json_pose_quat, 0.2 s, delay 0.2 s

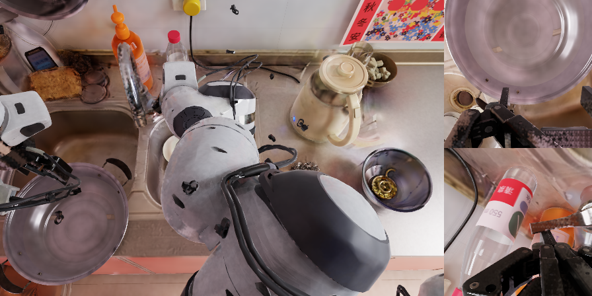R 614 130 122, 72 26 -65, -60 70 -38, 0. L 331 348 212, 0 0 -100, 26 97 0, 79. Camera 93 8 818, 44 -2 -90, -2 -100 1
{"right": {"position": [0.614, 0.130, 0.122], "rotation": [0.417, -0.383, 0.823, -0.039], "gripper": 0.000}, "left": {"position": [0.331, 0.348, 0.212], "rotation": [0.001, 0.132, 0.991, 0.002], "gripper": 0.079}}

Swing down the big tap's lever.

{"right": {"position": [0.618, 0.112, 0.105], "rotation": [0.419, -0.382, 0.823, -0.040]}}
